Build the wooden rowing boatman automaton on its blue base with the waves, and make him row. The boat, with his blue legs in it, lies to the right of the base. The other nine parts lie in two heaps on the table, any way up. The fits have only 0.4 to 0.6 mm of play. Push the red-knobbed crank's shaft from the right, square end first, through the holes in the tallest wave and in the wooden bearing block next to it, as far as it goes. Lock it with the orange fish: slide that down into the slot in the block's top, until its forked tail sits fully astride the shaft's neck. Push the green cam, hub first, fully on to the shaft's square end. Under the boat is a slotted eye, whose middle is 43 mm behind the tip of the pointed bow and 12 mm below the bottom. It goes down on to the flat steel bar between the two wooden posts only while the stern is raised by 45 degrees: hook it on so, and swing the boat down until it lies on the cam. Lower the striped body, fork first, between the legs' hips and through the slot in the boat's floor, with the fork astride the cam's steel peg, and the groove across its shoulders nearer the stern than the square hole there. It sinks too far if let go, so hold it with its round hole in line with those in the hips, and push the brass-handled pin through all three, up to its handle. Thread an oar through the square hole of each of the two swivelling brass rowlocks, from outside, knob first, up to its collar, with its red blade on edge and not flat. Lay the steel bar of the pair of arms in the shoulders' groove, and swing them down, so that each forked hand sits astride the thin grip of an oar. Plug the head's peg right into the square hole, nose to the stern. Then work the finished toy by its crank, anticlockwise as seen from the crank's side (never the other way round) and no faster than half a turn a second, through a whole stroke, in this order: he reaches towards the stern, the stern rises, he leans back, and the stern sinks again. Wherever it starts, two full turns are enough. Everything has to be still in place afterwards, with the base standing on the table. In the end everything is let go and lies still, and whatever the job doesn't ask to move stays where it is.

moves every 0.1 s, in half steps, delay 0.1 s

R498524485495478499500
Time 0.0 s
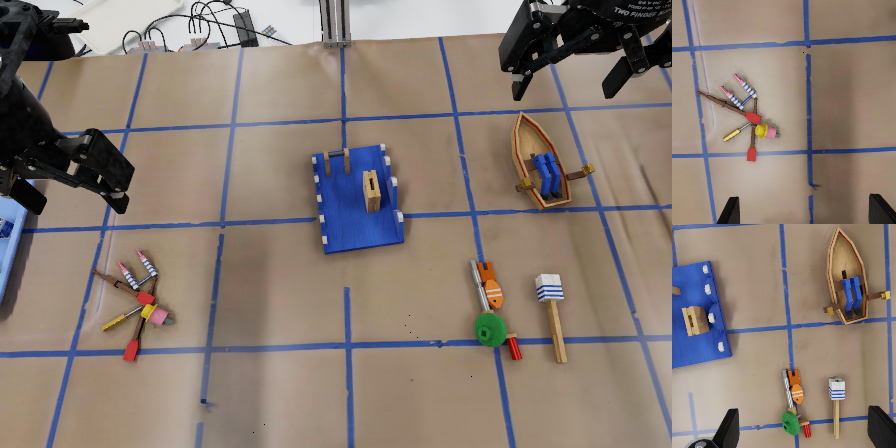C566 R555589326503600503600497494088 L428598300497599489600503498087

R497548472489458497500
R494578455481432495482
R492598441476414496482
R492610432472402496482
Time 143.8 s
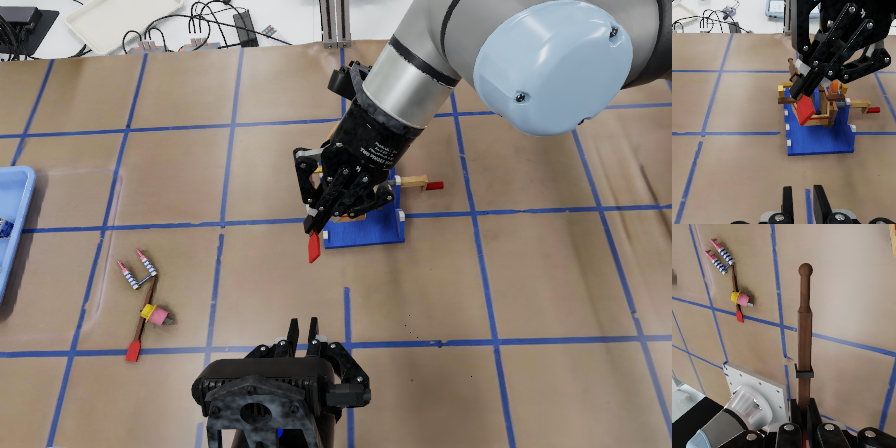C566 R485614302448575460584553490008 L487610270501563577600498501018

R415514561473576418492 L497492460527498502500
R415526561479580419492 L497496480513500502500
R415540561485586422492 L499498491
R415550564492588425492 L500500496
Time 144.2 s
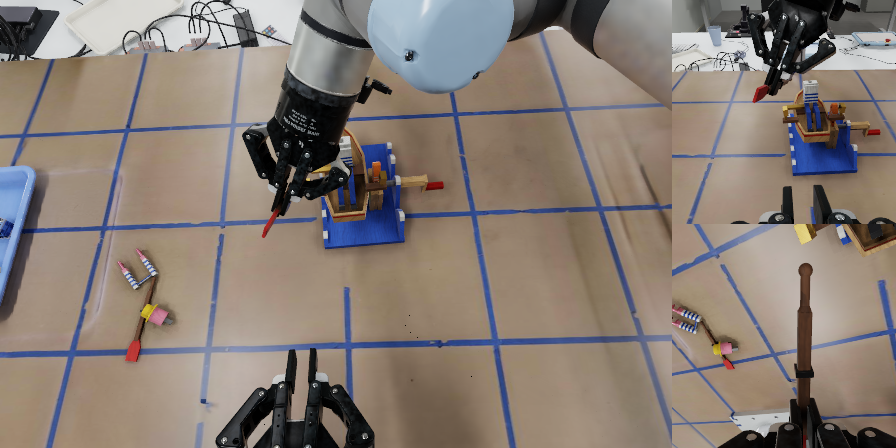C566 R476615309464586463589518458008 L486609263498551586600500502018

R415566564500592430492
R413578565504596434492
R413594565511598437492
R412606563516600441492
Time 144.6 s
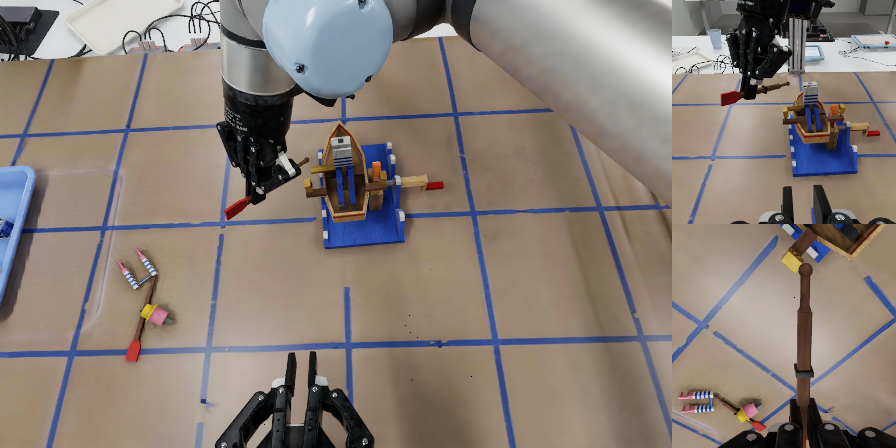C566 R466623317479594472568493427008 L486609263498550587600500502018

R414622562521602450492
R417634560524600455492
R453616550522582468492
R487594541519562477492
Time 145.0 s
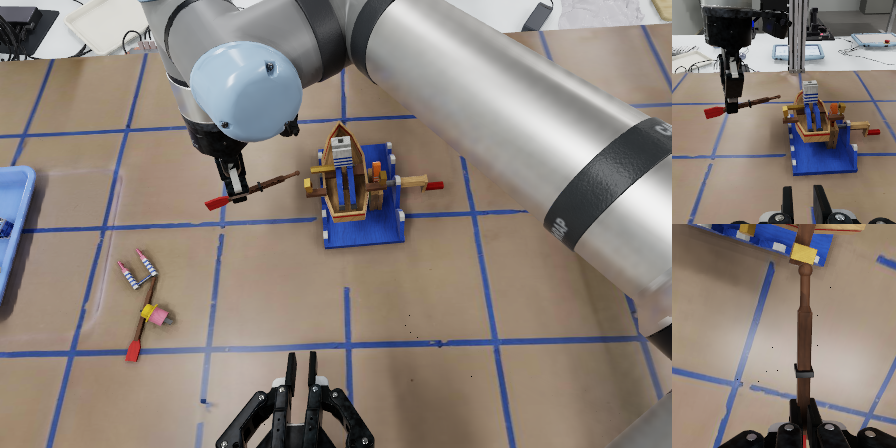C566 R456637325492599485530488405008 L486609263498550586600501502018

R504562526512538486492
R511538514506522491492
R509522506502510496492
R504512502
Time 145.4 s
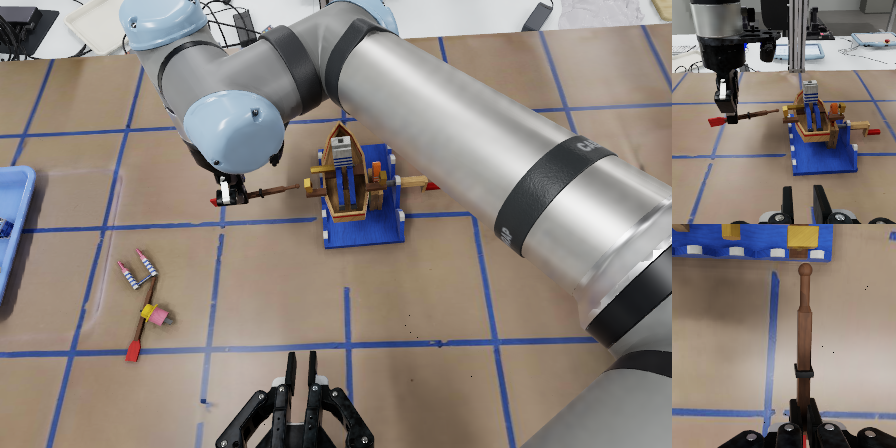C566 R455646329497600492509492401008 L486609263498550586600500502018

R503506501
hold
hold
hold
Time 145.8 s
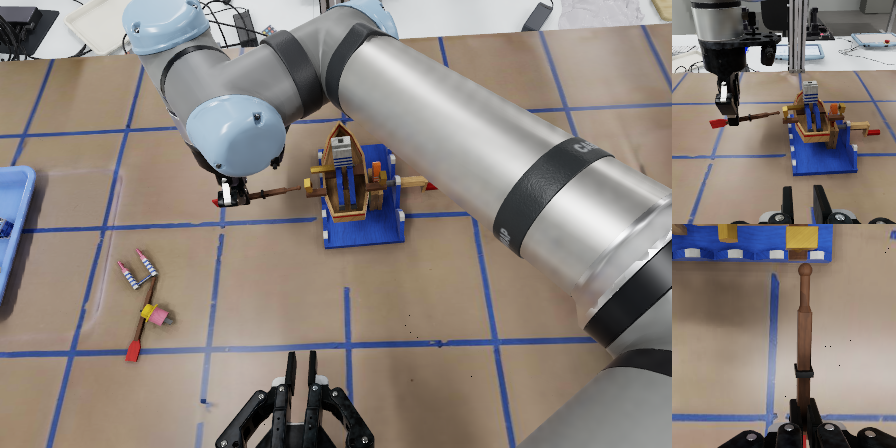C566 R455647329498600492508492401008 L486609263498550586600500502018

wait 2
R501500502
R503500505498502501492
R503500505
R501500506
R505498504
R508498502
R510496501
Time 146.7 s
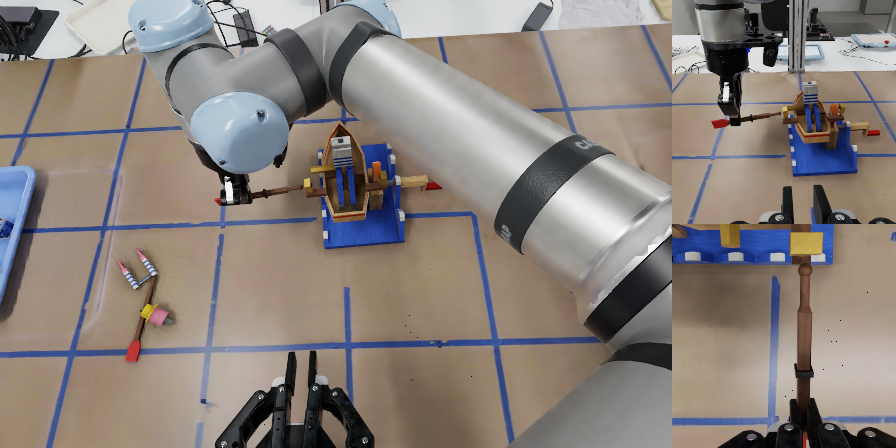C566 R456647330497600491507492401008 L486609263498550587600500502018

R512496500
R510494501
R510492501
R510492501
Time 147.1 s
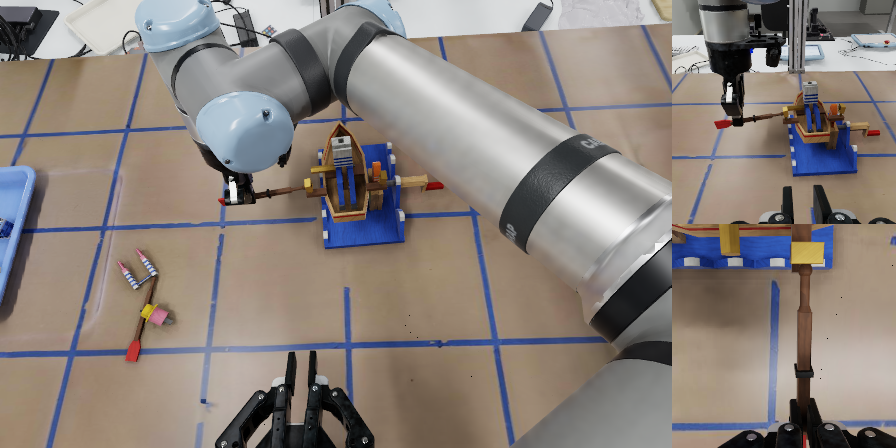C566 R457647330498600491507491401008 L486609263498550587600500502018

R510492501
R511492503
R514492503
R518492503
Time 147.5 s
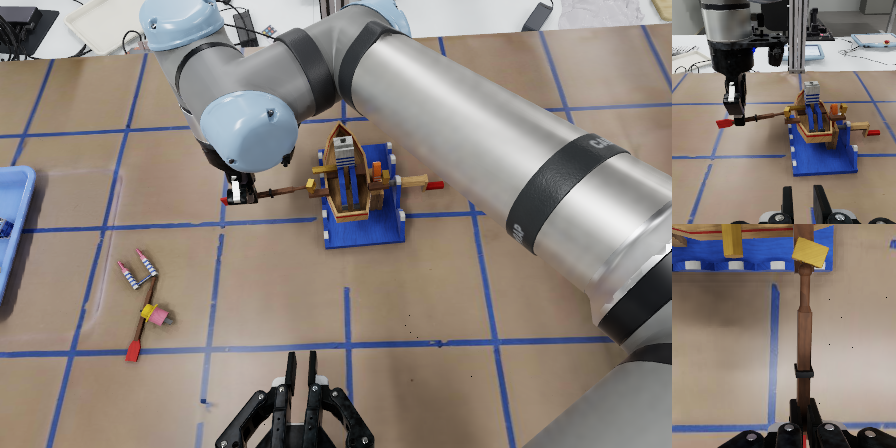C566 R458647330497600491507491401008 L486609263498550586600500502018

R522492501
R523492503
R523492503
R520492502
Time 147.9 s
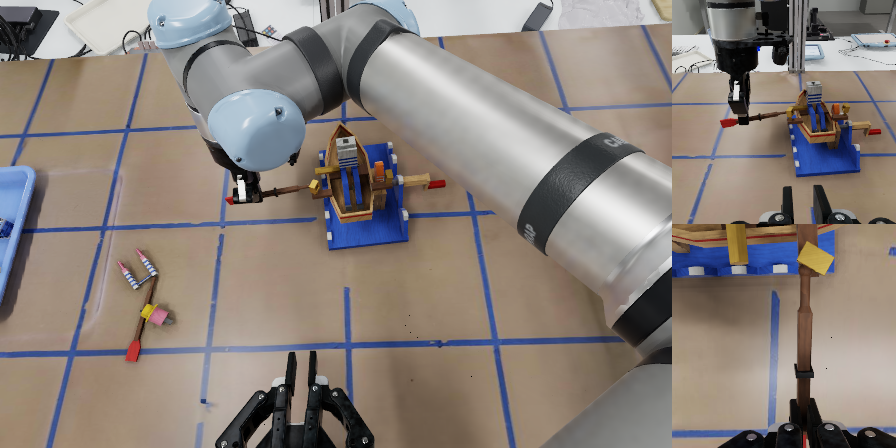C566 R461647330497600491507491401008 L486609263498550586600500502018

R515492502
R515492502
R513492502
R513492502
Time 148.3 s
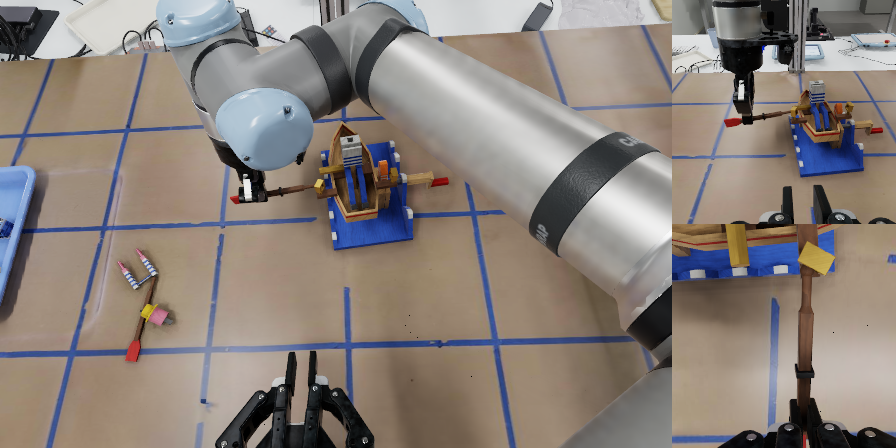C566 R462647330497600491507491401008 L486609263498550586600500502018

R511492503
R511492503
R511492503
R508494502
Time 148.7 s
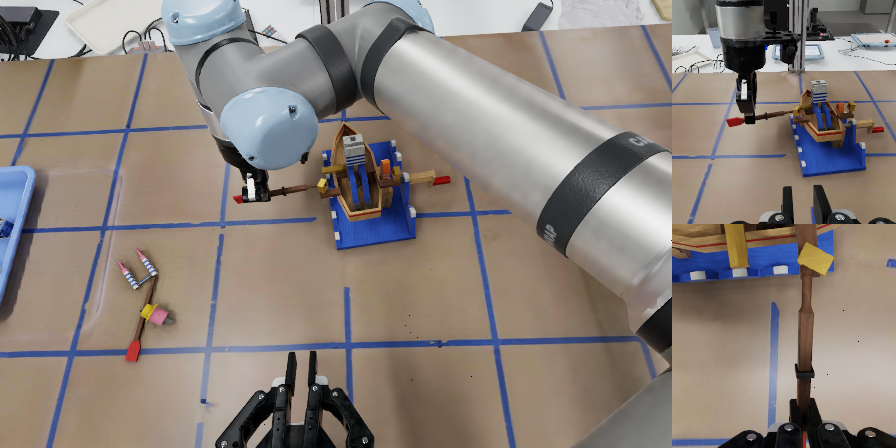C566 R464646330497600491507491401008 L486609263498550586600500502018

R507494503
R504494502
R502494503
R501494502
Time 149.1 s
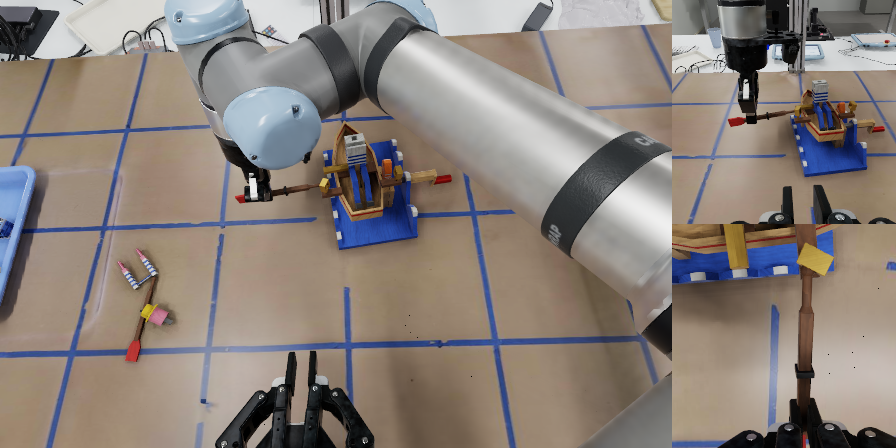C566 R464646330497600491507491401008 L486609263498550586600500502018

R501494502
R501494502
R501494502
R499494503
R498494504
R498496504
R499496505501502502492
R499498505501504502492
R501498506500508500492
R500500507500510500492
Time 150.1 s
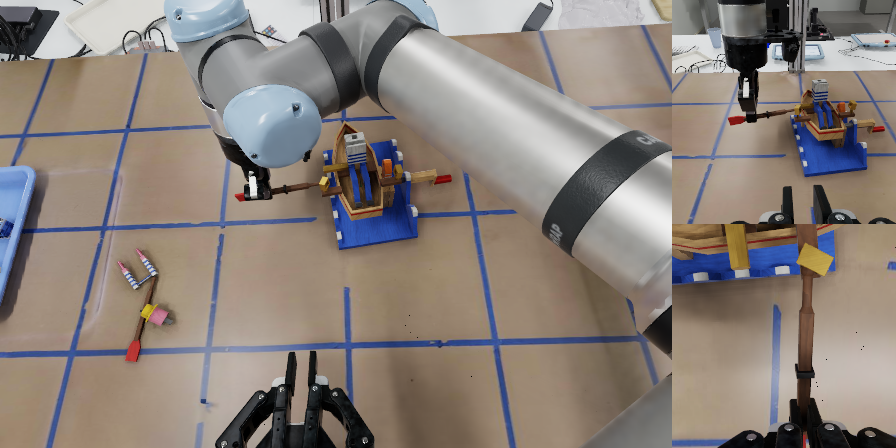C566 R464646331497600491506492401008 L486609263498550586600500502018

R502500508500512500492
R502500508500512500492
R502502508498512501492
R502502508498512501492
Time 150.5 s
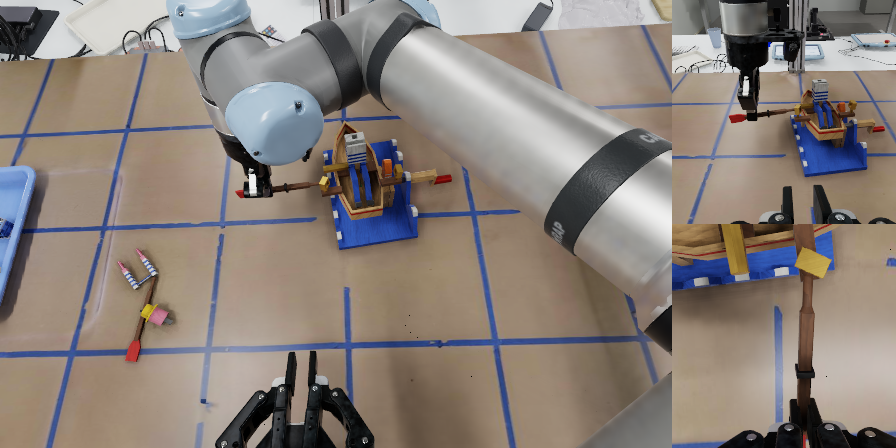C566 R465645332497600492502492400008 L486609263498550586600500502018

R500502507498512501492
R500502507500512500492
R500504507500512500492
R501504506500512500492
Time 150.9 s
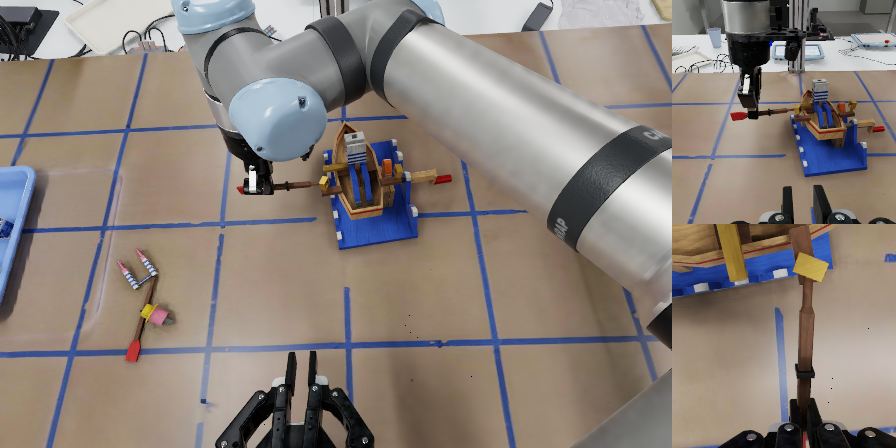C566 R465645333496600492497492400008 L486609263498550586600500502018

R500504507500510500492
R501504506498510501492
R501506506498510501492
R500504507498512501492
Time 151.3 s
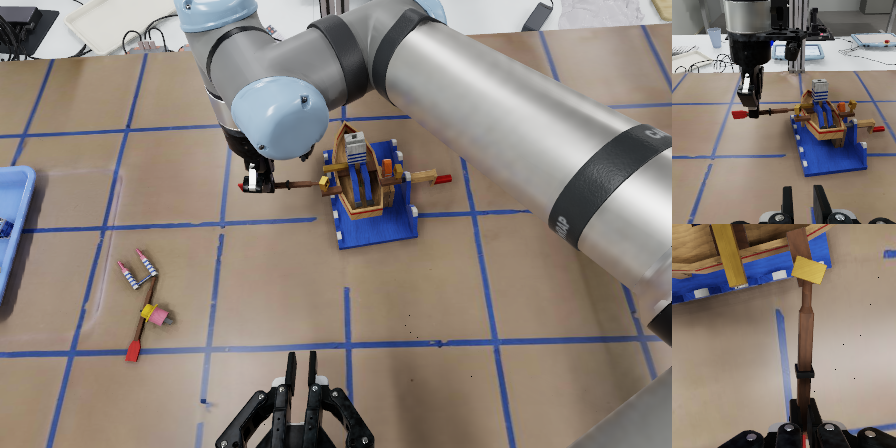C566 R466645333496600492493492401008 L486609263498550586600500502018

R501504509498512501492
R501504509499512498492
R501504509499512498492
R501506506499512498492
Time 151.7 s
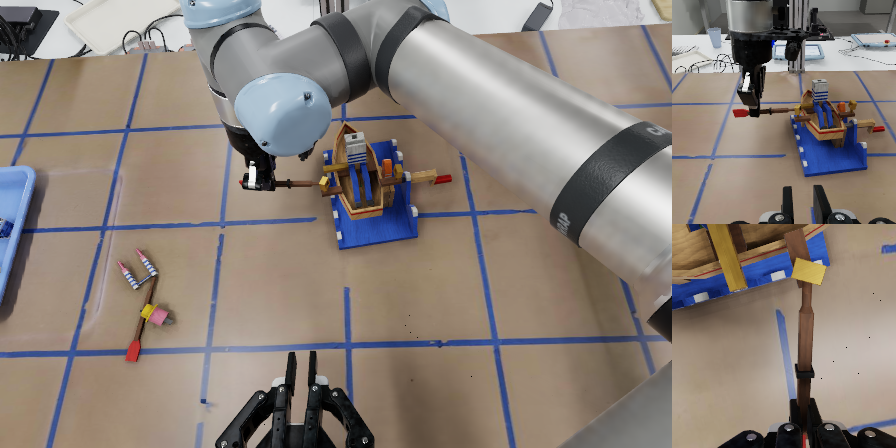C566 R466645334495600492489491401008 L486609263498550586600500502018

R501506506499512498492
R501506506498512501492
R501504506498512501492
R501504506498512501492
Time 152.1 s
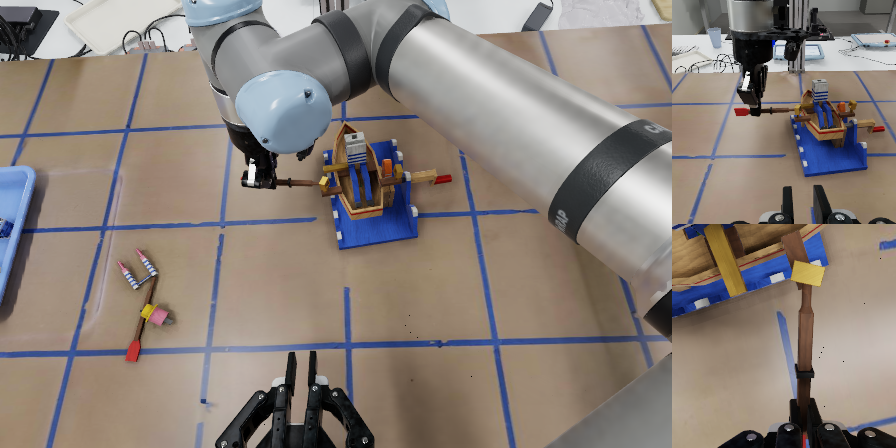C566 R466645335495600492484491402008 L486609263498550586600500502018

R500504507498512501492
R500504507500512500492
R500504507500512500492
R500504507500512500492
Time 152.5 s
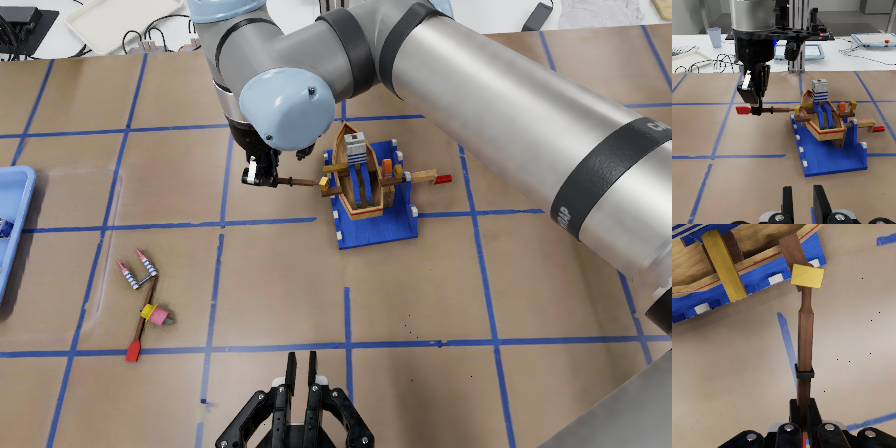C566 R467645336495600492478491403008 L486609263498550586600500502018

R500504507500512500492
R500506507498512501492
R500506507498510501492
R500506507498510501492
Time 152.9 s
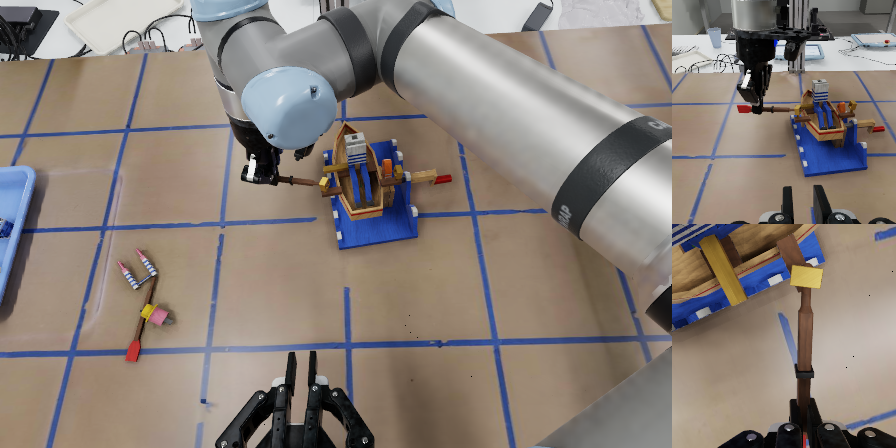C566 R467645337494600493473491404008 L486609263498550586600500502018

R500504507498510501492
R500504507500512500492
R500504507500512500492
R500504507499512498492
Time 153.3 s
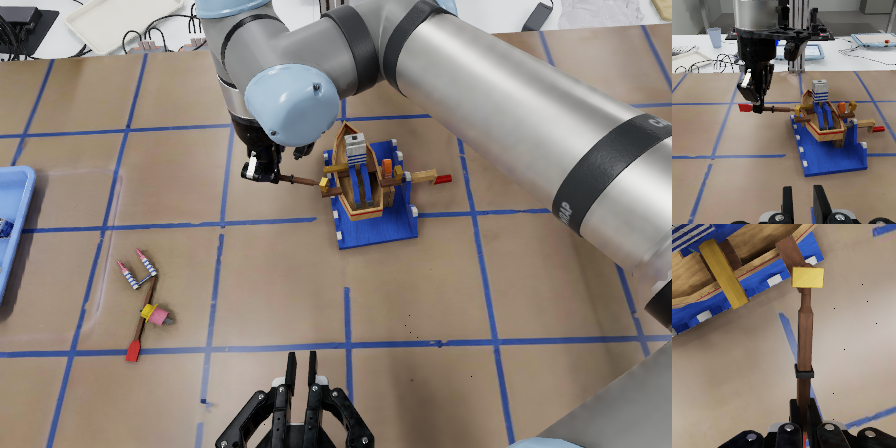C566 R467645338494600493469491405008 L486609263498550586600500502018

R500504504497510499492
R502504503497506499492
R504504500
R503504498
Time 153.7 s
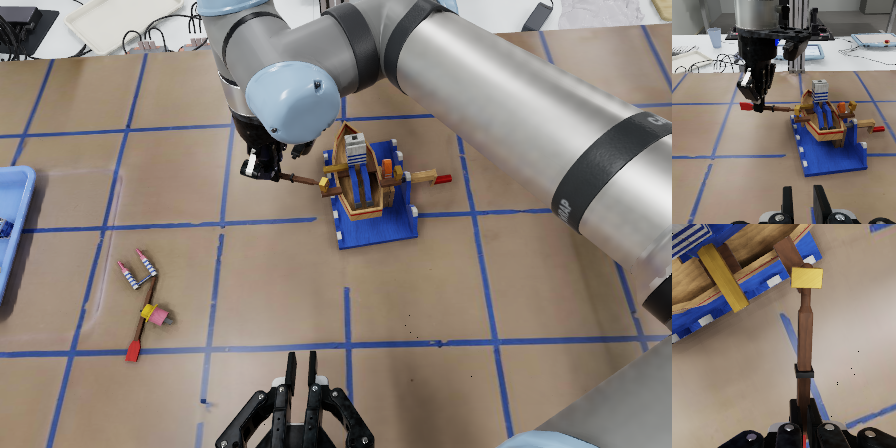C566 R468645339494600493465491407008 L486609263498550586600500502018

R505504497
R504502495
R504502495
R504500495
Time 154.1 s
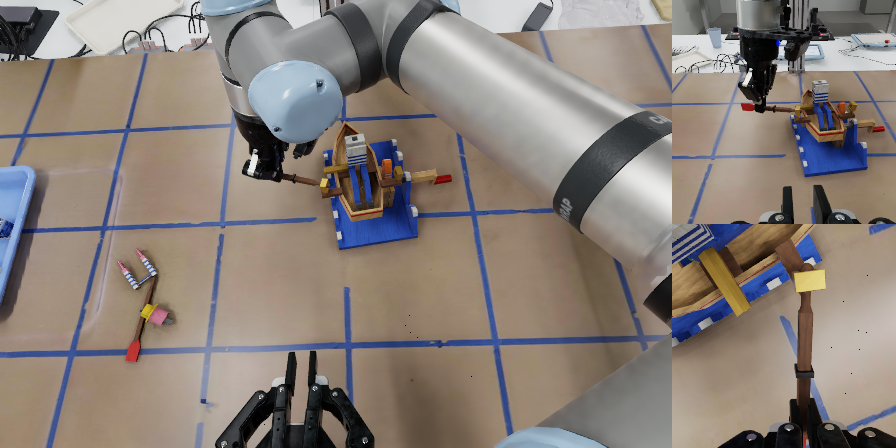C566 R468646339494599492465490407008 L486609263498550586600500502018

R504500495
R505500497
R507498496
R507498496
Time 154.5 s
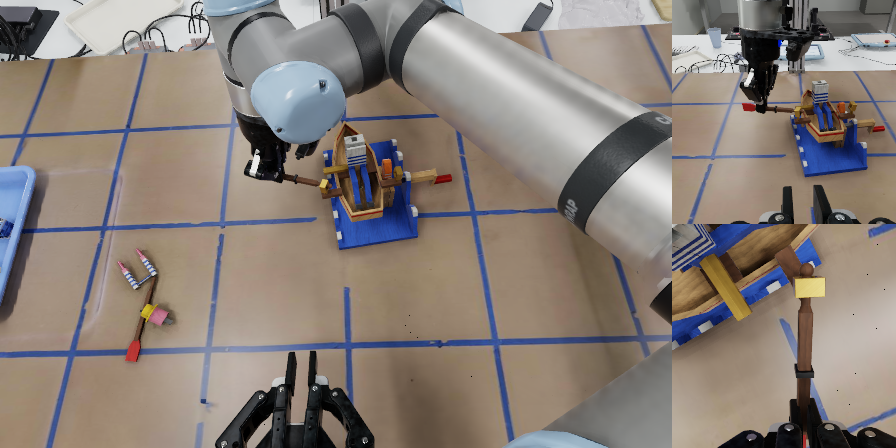C566 R469646339494599492465490407008 L486609263498550586600500502018

R506498494
R504500495
R504500495
R504500495
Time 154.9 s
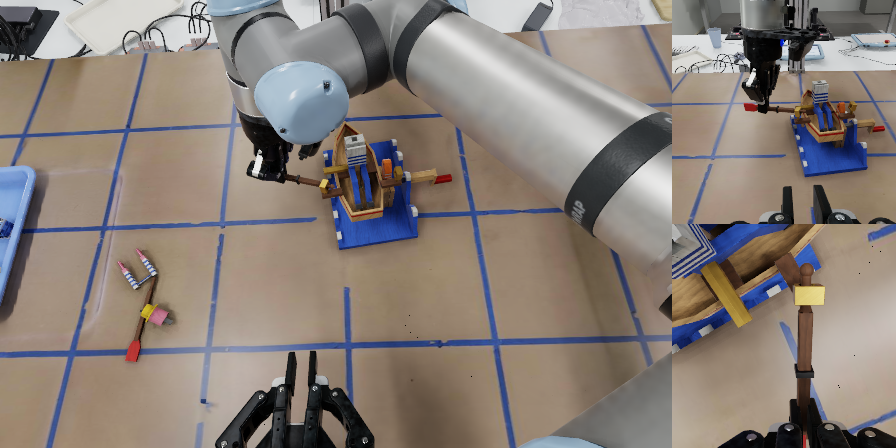C566 R470645338494599492465490407008 L486609263498550586600500502018

R504500495
R504498495
R505498497
R503498498
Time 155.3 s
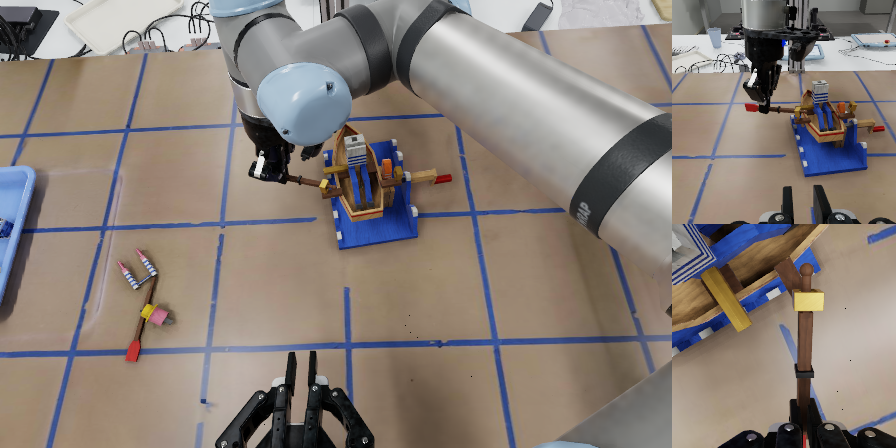C566 R471645338494599492465490407008 L486609263498550586600500502018

R505498497
R505498497
R505500497
R505500497
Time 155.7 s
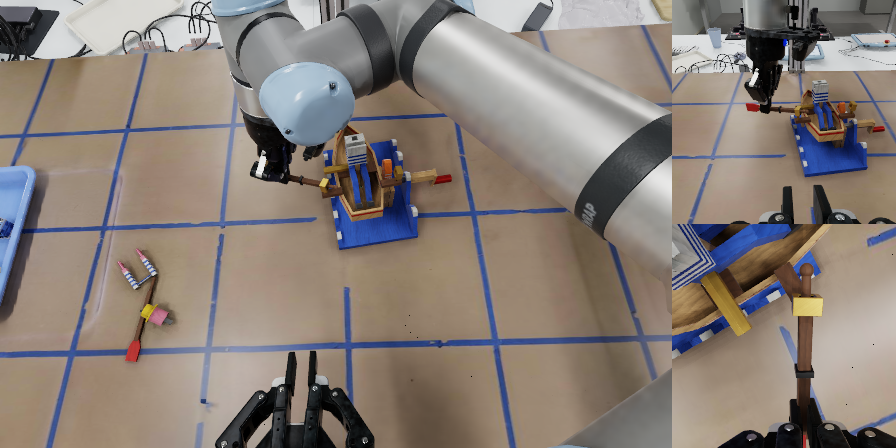C566 R471645338494599492465490407008 L486609263498550586600500502018

R505500497
R505500497
R505500497
R503500498
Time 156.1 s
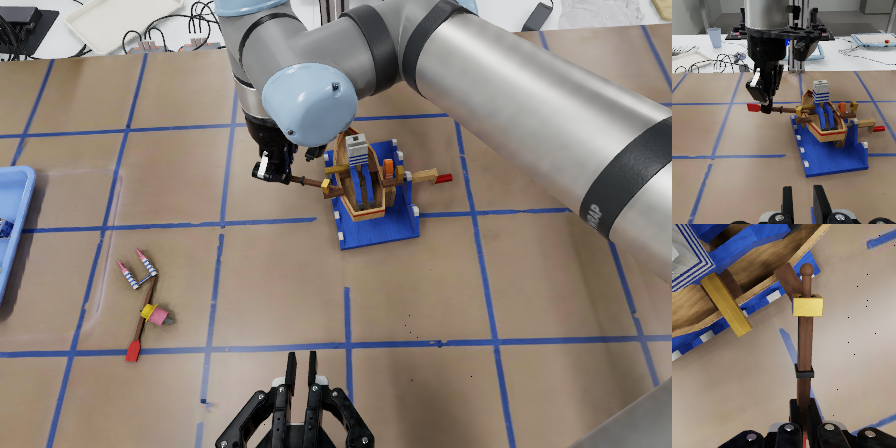C566 R472645337494599492465490407008 L486609263498550586600500502018

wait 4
R501500497
R502500496499498498492
R507500496
R509500495
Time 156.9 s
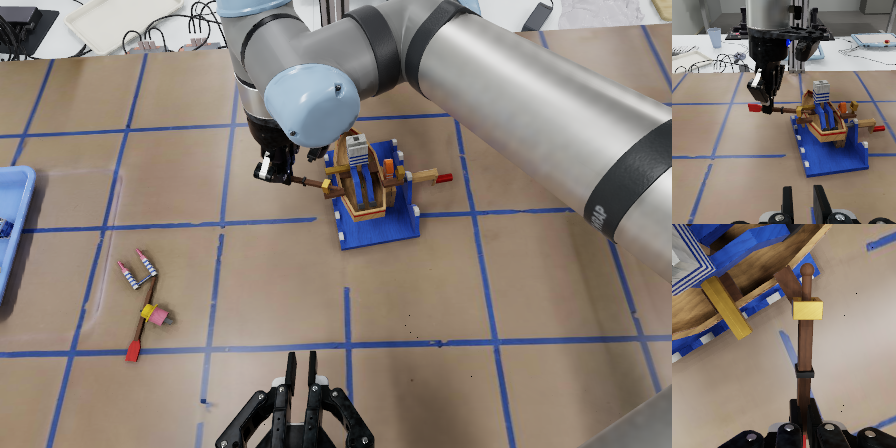C566 R473645337494599492465490407008 L486609263498550586600500502018

R514498489500492500492
R517496485498484501492
R517496478499472503492
R515494475500462504492
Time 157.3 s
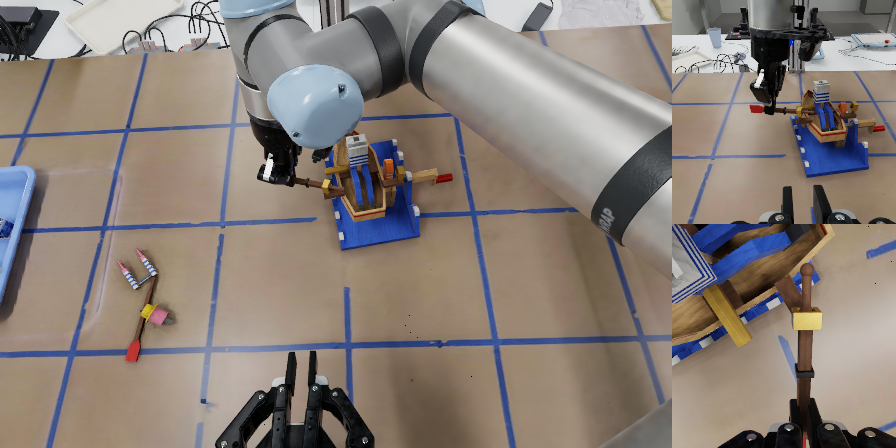C566 R474645336494599491468490406008 L486609263498550586600500502018

R516494472500456504492
R512496477500460504492
R514496477500456504492
R514496477500452504492
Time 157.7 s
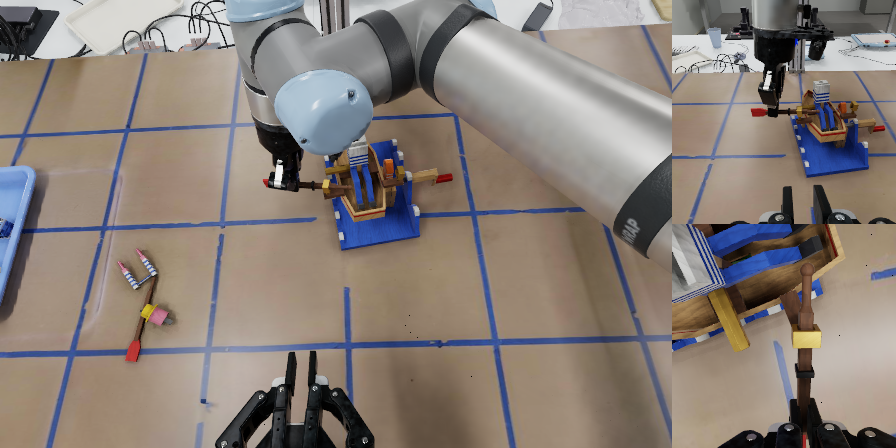C566 R476644333494599490484489402008 L486609263498550586600500502018

R518494475500448504492
R515496482500458504492
R515496486501468502492
R513498490501478502492
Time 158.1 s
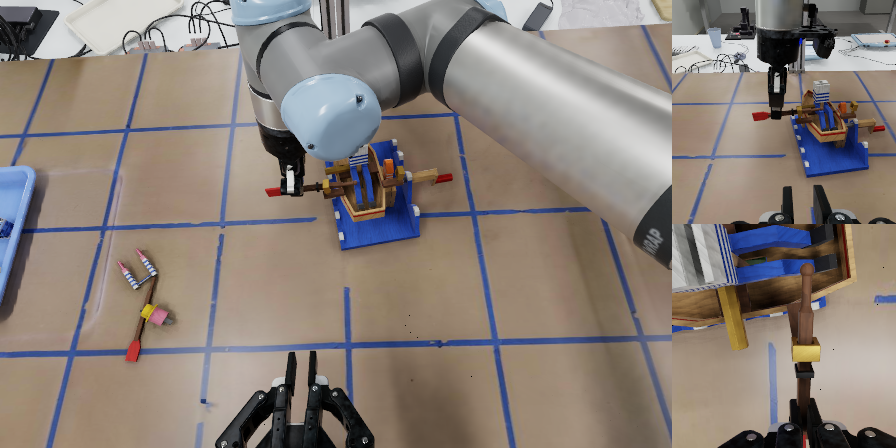C566 R477644330494599489502490401008 L486609263498550586600500502018

R511498495500486500492
R511498498500492500492
R511498498
R512498500
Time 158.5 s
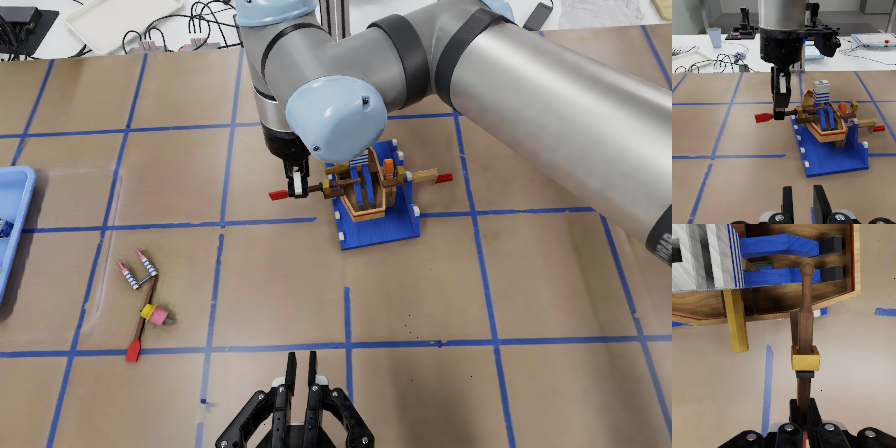C566 R479643330494599489511490401008 L486609263498550586600500502018

R509498499
R509500499
R507500500
R504500500
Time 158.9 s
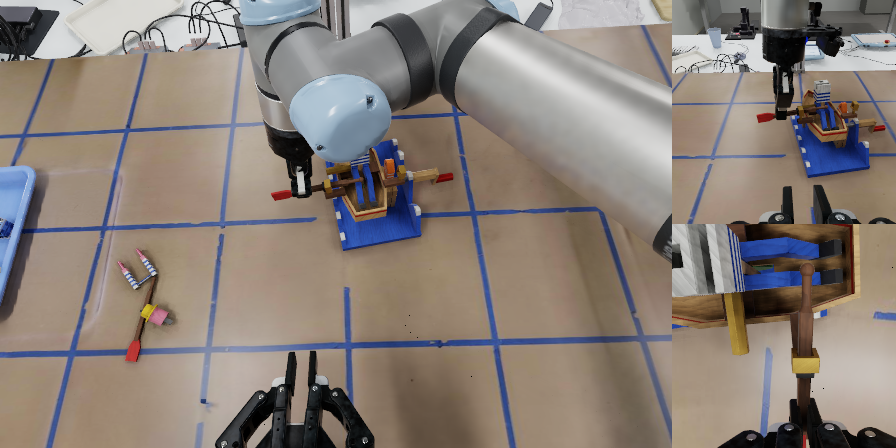C566 R480643329494599489512490401008 L486609263498550586600500502018

hold
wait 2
L474516511490498511500
L448530522483496522500
L406554538465494535495
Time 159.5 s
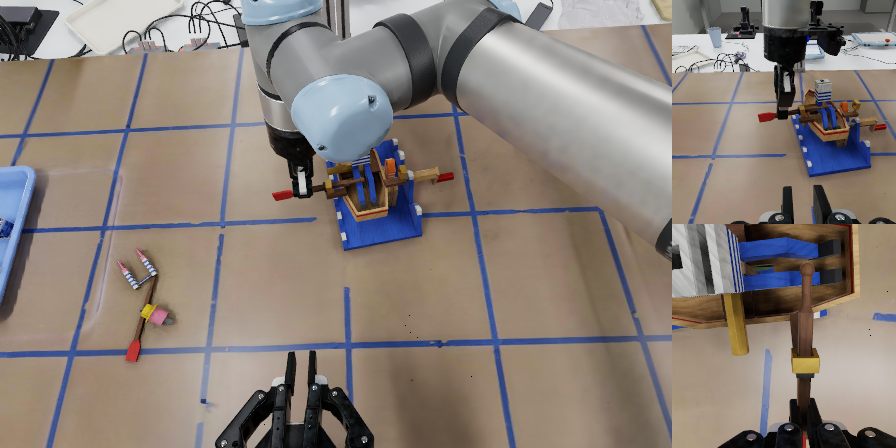C566 R480643329494599489512490401008 L486610263498551586600502502018

L374574551451494546495
L350588561438494547495
L334598566429494548490
L325602567422496538500
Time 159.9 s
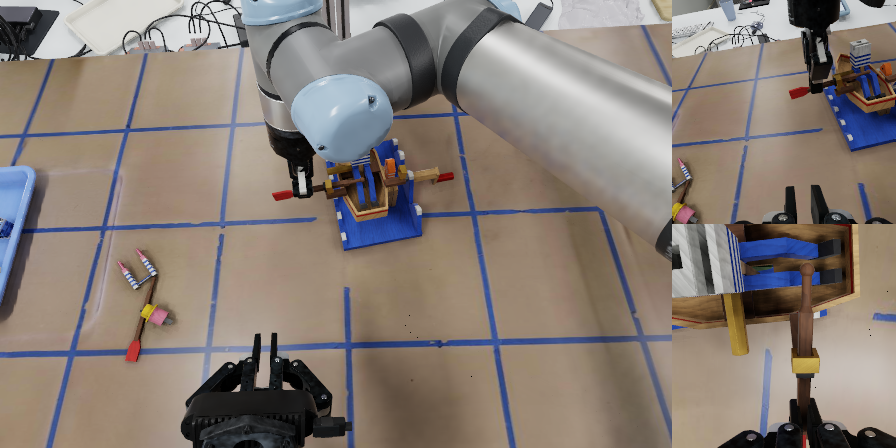C566 R480643329494599489512490401008 L475616268487562578599517503014

L321604567420496530500
L322604569419498517500
L322602569419498505504
L323602568422498491505
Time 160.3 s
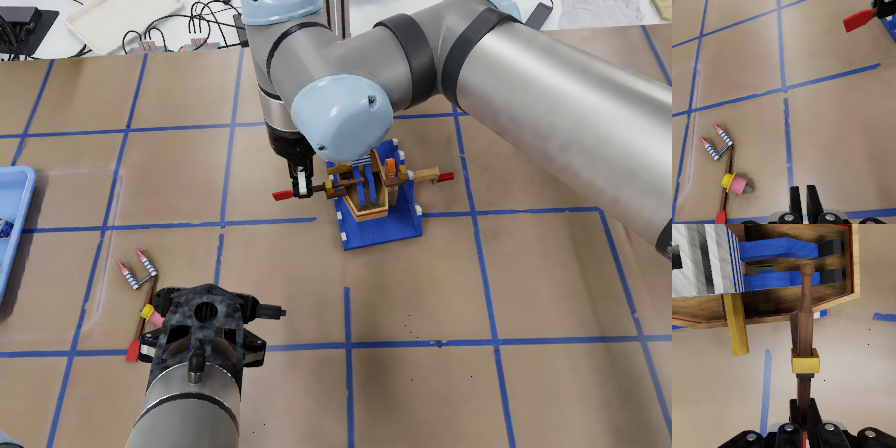C566 R480643329494599489512490401008 L454629277474580554594533497008

L324602569426498482505
L324604569433498471505
L326602571439496462500
L330600571449496454500
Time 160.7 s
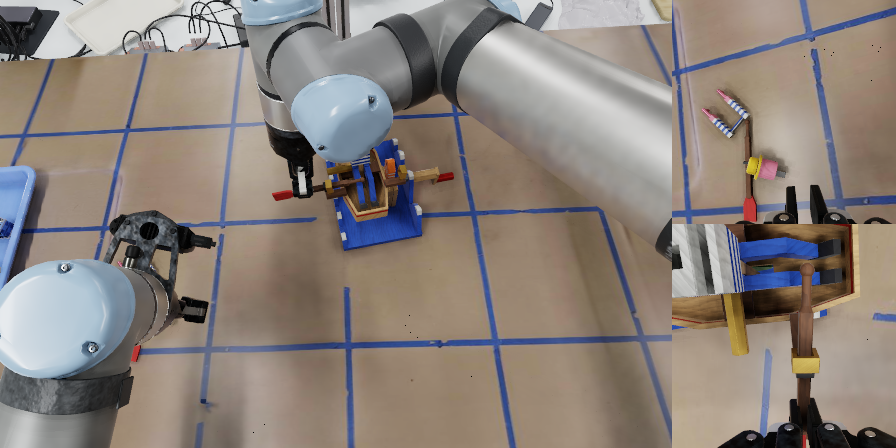C566 R480643329494599489512490401008 L430643287478595521596525487013

L334600570456494447500
L370602556470494455500
L405606539481494465500
L442582524489496478500
